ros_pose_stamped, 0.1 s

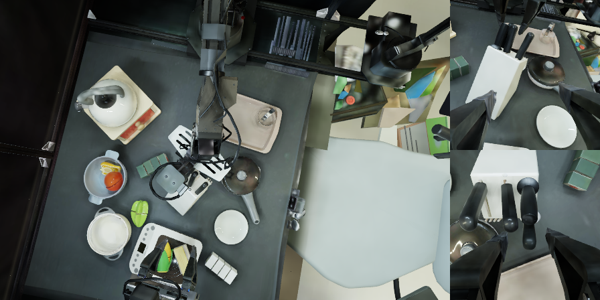R -17 -49 156, 15 28 -95, 86 -51 -2, 38. L -19 146 200, -10 -93 -36, -97 1 25, 62. Camera -84 -18 895, 1 -11 -99, -98 -19 2
right_pose: {position: {x: -0.0173, y: -0.0494, z: 0.1562}, orientation: {x: -0.858, y: -0.487, z: -0.136, w: 0.088}}
right_gripper: {position: 0.0380}
left_pose: {position: {x: -0.0190, y: 0.1458, z: 0.2001}, orientation: {x: 0.628, y: -0.534, z: 0.317, w: 0.470}}
left_gripper: {position: 0.0623}

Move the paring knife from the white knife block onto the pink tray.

right_pose: {position: {x: -0.0160, y: -0.0523, z: 0.1470}, orientation: {x: -0.859, y: -0.488, z: -0.132, w: 0.075}}
right_gripper: {position: 0.0378}
left_pose: {position: {x: -0.0188, y: 0.1458, z: 0.2002}, orientation: {x: 0.628, y: -0.534, z: 0.317, w: 0.470}}
